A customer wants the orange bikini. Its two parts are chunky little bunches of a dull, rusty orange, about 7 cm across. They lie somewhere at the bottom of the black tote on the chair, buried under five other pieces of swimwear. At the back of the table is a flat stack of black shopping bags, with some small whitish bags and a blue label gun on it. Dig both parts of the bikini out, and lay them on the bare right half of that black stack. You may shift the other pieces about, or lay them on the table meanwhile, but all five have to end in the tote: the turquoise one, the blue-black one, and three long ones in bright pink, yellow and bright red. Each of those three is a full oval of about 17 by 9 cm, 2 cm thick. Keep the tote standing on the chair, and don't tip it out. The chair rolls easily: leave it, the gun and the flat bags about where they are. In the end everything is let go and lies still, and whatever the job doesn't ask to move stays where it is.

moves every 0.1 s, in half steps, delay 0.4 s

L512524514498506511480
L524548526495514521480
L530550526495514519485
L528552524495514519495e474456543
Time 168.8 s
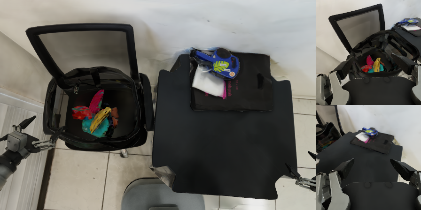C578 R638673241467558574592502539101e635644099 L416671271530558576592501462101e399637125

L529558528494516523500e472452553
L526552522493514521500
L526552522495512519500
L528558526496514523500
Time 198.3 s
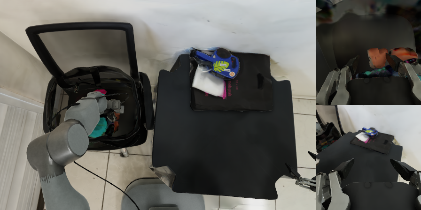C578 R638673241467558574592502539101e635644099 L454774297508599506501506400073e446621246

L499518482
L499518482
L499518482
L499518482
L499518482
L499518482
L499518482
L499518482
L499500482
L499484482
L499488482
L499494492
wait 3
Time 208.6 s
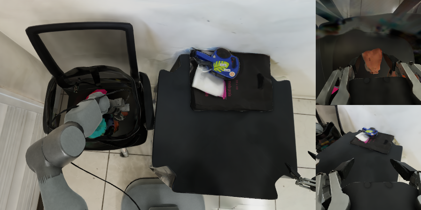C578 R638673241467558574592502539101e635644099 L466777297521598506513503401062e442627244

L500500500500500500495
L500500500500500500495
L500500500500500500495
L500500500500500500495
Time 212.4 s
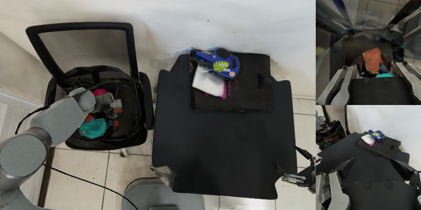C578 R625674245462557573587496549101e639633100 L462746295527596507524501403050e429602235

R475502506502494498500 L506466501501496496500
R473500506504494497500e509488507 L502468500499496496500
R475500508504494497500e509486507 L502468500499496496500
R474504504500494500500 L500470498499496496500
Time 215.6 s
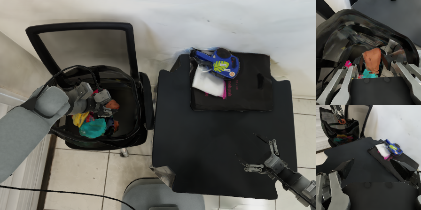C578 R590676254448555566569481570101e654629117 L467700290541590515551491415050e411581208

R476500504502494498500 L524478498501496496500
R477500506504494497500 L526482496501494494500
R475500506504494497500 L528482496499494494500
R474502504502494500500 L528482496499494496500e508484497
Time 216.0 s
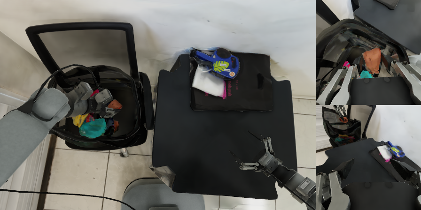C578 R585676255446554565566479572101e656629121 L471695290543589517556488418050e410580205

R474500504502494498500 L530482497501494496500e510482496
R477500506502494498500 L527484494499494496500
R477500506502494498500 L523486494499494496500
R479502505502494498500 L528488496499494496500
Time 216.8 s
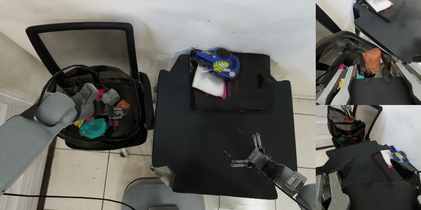C578 R576676258443554562559475576101e661628130 L481689288547586521563484424050e411577203

R479502507502494500500 L532494495499494496500
R479502507502494500500 L531496493499496496500
R481504509502496498500 L531500493499496496500e514488510
R479504507502496498500 L532502495499496496500e518488511
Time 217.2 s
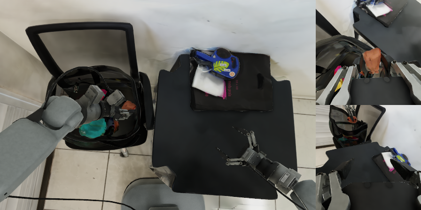C578 R572677259442554561556473578101e663627135 L487688288549584523566482427050e412575203

R479504507502494498500 L529504493498496498500
R479504507502494498500 L530502495500496498500
R481504509504496497500 L533502493500496498500
R479504509504494497500 L533504493499496496500
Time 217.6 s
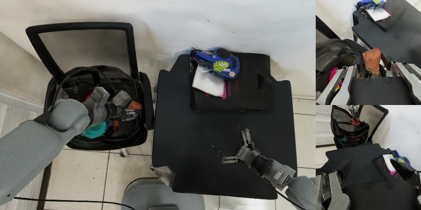C578 R567677260440554559553471580101e665626141 L493688287550583525568480429050e414574204

R479504507502494498500 L533504493499496496500
R483506509502496498500 L531506493497496496500
R481506509502496498500 L533504493499496496500
R481508509502494498500 L532506495
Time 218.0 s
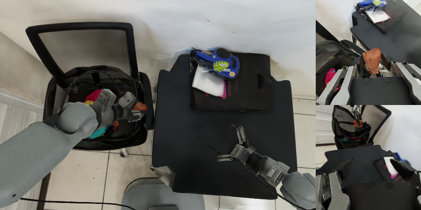C578 R563678262439554558549469581101e666624147 L498688286551582527570479432050e415573206

R481508509 L533506493498498498500
R483508511502496498500 L533506493497496496500
R481508507502494498500 L532506495499496496500
R481508509 L531508493500496498500
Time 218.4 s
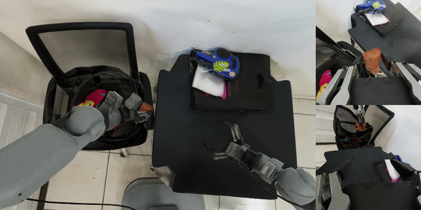C578 R559679263437554556546467583101e667623154 L504689285552581528572477434050e417574209

R483510509 L531506493500496498500
R481512507500498498500 L533506493499496496500
R483512509 L531506493
R483510509 L533506493499498496500
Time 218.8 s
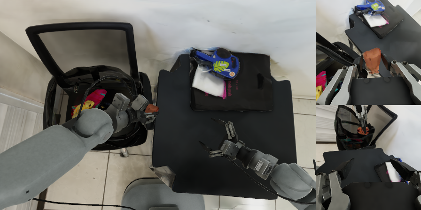C578 R555680266436554555543465583101e667621161 L510689285552580530574475437050e419574211

R483512511 L533506493499496496500e504512515
R481512509498498500500 L531508493497496496500
R483512509 L533506493497496496500
R483512511 L532506495
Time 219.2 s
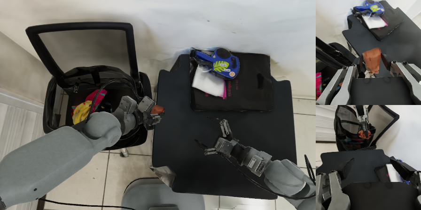C578 R551681267436554555542464583101e667620168 L516690284553579531575473439050e421575214

R480514511 L533506493500496498500
R478516514 L531506493499496496500
R480516513 L533506491499496496500
R480516513500498500500 L531506493
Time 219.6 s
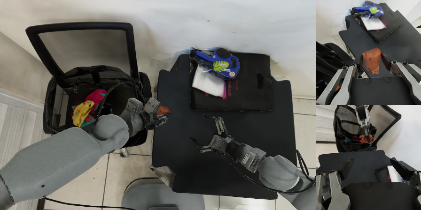C578 R547683269436554554541465584101e667619175 L522691284554578532576471442050e423576218

R483512509 L527506492500498498500
R485514510 L521504495e504512512
R482516513 L519504495498498498500
R482516515 L519502495497498496500
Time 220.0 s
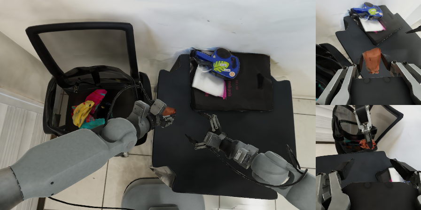C578 R543685272435554554541465584101e665618183 L528692283554577534578470445050e425577221

R484514513 L516504497
R486512512 L514504498500498498500
R485510510 L514504498
R489508510 L512502496
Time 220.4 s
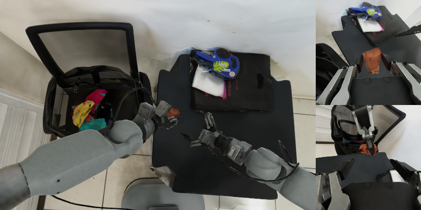C578 R539688274435554554541465584101e663618189 L531693282555576535578468446050e427579223

R489508510 L508502497
R491508509 L506502499500498500500
R491508507 L506502499
R493508507 L507502495
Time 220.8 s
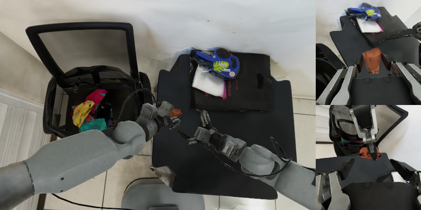C578 R536690276435554554540465584101e662618194 L533693282555576535578468447050e428579224

R493506507 L506502497
R493506507 L506502497
R493506507 L506502499
R493506507 L506502499500498498500
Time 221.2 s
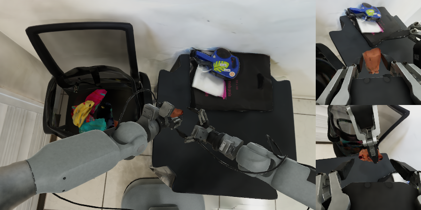C578 R534691278435554554540465584101e660618198 L534693282555576536579468447050e428579225

R493506507 L504502499
R493506507 L504502497
R495506507 L504500497
R495504507 L506500497
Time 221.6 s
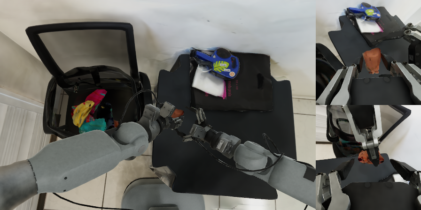C578 R533692279435554554540465584101e659619200 L535693282555576536579468448050e429579225

R493504507 L506502499
R493506505 L504502499
R495506505
R497502505
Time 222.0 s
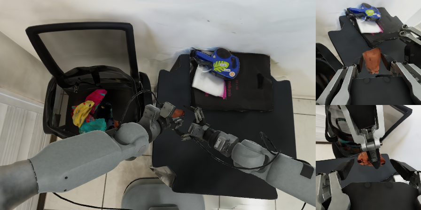C578 R532693280435554554541465584101e658619202 L535693282555575536579467448050e429580225

R498500502
hold
hold
hold
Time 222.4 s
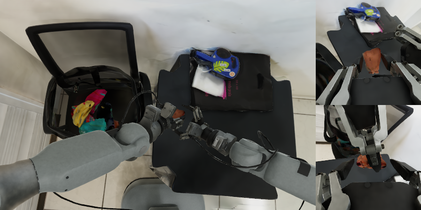C578 R531694281435554554540465584101e657619204 L536694281555575536579467448050e429580226

R498500498500500500495
R497500494500500500495
R497500494500500500493
R497500494500500500493
R497500496500500498493
R497500496500500500493
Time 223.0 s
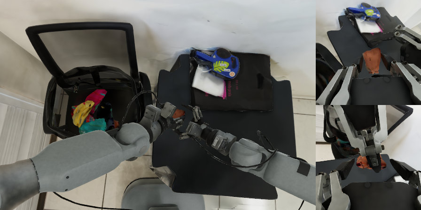C578 R531694281435554554541465584097e657619204 L536694281555575536579467448050e429580226

R498498498500500500493
R500498498500500500493
R498498498500500500493
R498498500500500500493
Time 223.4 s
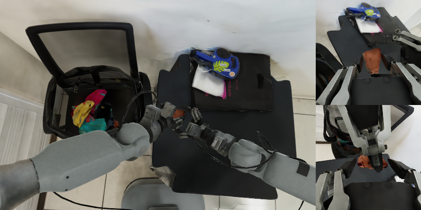C578 R530694280436554554541465584088e657619204 L536694282555575536579467448050e429580226

R500498500500500500493
R500500500500500500493
R500500500500500500493
R500500500500500500493
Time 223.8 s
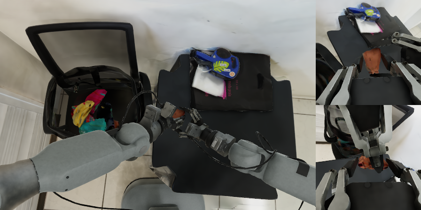C578 R530694280436554554541465584079e657619204 L536694282555575536579467448050e429580226

R500500500500500500493
R500500500500500500493
R500500500500500500493
R500500500500500500493
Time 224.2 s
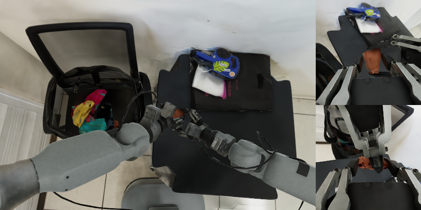C578 R530694280436554554541465584070e657619204 L536693282555575536579467448049e429580226

R500502500500500500493
R500502500500500500493
R500502500500500500493
R500502498500500500493
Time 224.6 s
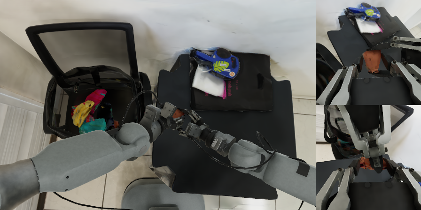C578 R530694280436554554541465584062e657619204 L536694282555575536579467448049e429580226

R500502498500500500493
R500502498500500500493
R502502500500500500493
R502502500500500500493
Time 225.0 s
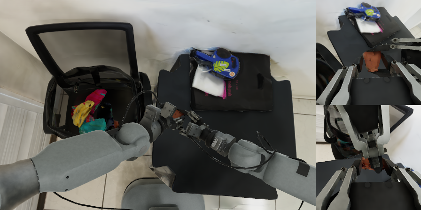C578 R530694280436554554541465584054e657619204 L536694282555575536579467448049e429580226

R502502500500500500493
R502502500500500500493
R502502500500500500493
R500500500500500500495
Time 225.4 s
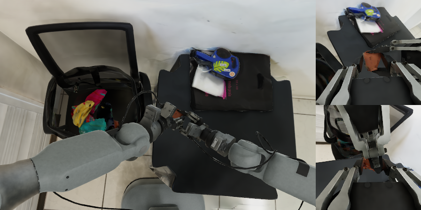C578 R530694280435554554541464584047e657619204 L536694282555575536579467448049e429580226

R500500500500500500495
R500500500500500500506 L500500500500500500532
L500500500500500500532
L498496498500500500523
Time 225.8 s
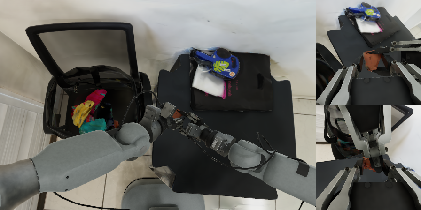C578 R530694280435554554541464584045e657619204 L536694281555575536579467448049e429580226

L497494496500500500507
L471466482
L445442470
L432446480500504502500
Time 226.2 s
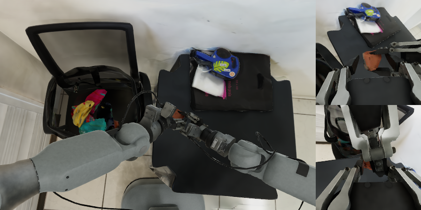C578 R530694280436554554541465584044e657619204 L536693282555575536579467448079e428579224

L432468491499512504500
L433480499499512506500
L429488511499510506500
L427494514499512506500e466512463
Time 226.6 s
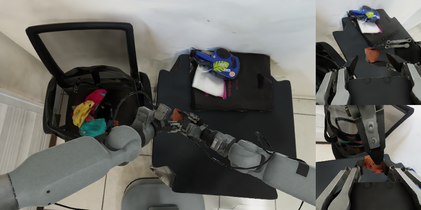C578 R530694280436554554541465584044e657619204 L527685277555576535578467447080e421576216

L426498520499512508500e473512470
L428498518499512506500
L426498518499512506500
L428500518499512508500e501486484
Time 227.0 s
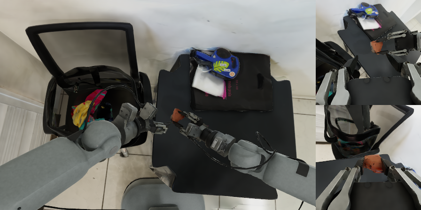C578 R530694280435554554541465584044e657619204 L514683277555579527573470439080e413576206

L428500518499514508500e513476492
L422504517500514510500
L422506519497512509500
L428510516497516509500e520482511
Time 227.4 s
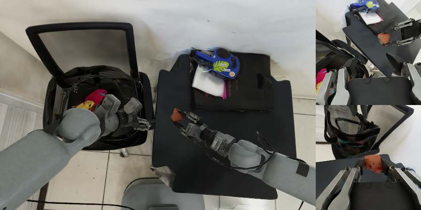C578 R530694280435554554541465584044e657619204 L500682279554582520567473431080e410577201

L426520516498518511500e528480522
L427524514498516512500
L431534513498518511500
L436544508498520511500
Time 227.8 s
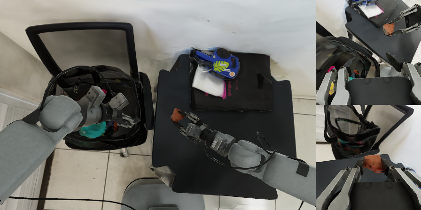C578 R530694280435554554541465584044e657619204 L487683281552585512559475423080e412574201

L440546507498518511500
L450552504496518511500
L454562503496520513500
L460564502498518511500
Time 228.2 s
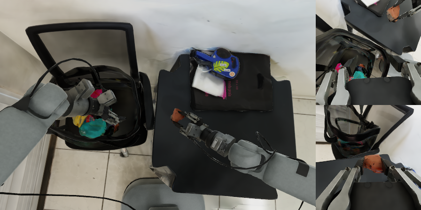C578 R530694280435554554541465584044e657619204 L473689283546589504548479415080e416573207

L468566501497516509500
L471572498495518509500
L475570496495516509500
L481570497497514509500
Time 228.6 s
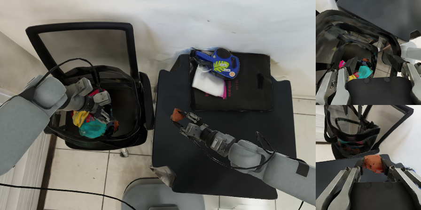C578 R530694280435554554541464584044e657619204 L465699284540592497536481409080e419577215

L485574496497516509500
L489572496497516509500
L491572495497514509500e511546533
L493574495497514509500e511550533
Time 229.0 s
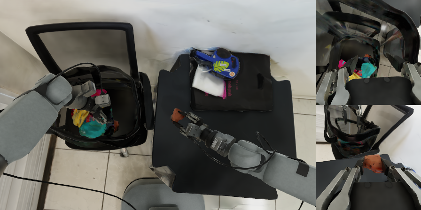C578 R530694280435554554541464584044e657619204 L460713283533594491526481405080e423583223

L497572494499514506500
L495572497499514506500
L495572495497514507500
L495568495497514507500
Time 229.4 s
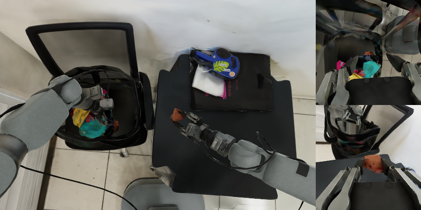C578 R530694280435554554541464584044e657619204 L458727282526595486516481403080e427591230

L495544497499508504500
L496534499499506504500
L496534501499508504500
L497536496499508504500
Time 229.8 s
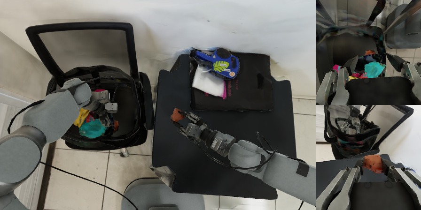C578 R530694280435554554541464584044e657619204 L458741282521596482507481402080e431599236

L495530497499506504500
L498524498
L498520498500504502500
L496518499
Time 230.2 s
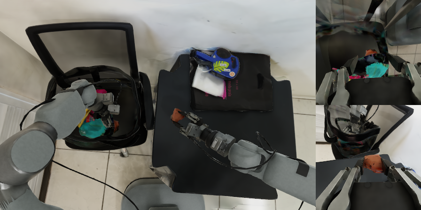C578 R530694280435554554541464584044e657619204 L457747281517597481502480402080e434604239

L498518498500504502500
L496518499
L497516496498502502500
L498510498
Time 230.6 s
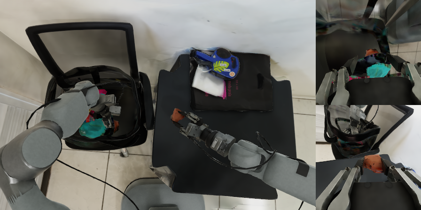C578 R530694280435554554541464584044e657619204 L457751281516597480500480402080e436607241

L498506498
L498502498
L498502498
L498502498
